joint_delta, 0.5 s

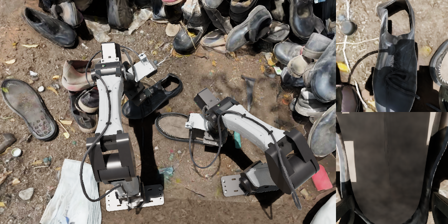R joints 29 83 46 -53 1 -44, 195 -101 30, 1 -2 -100, 95 -30 2, 78. L joints 1 97 80 -59 24 58, 361 140 143, 23 -40 -89, -87 -50 0, 97. Camera -64 93 1063, 33 -4 -94, -12 -99 0

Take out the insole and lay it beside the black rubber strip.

R502509488525503502488 L500500500500500500501
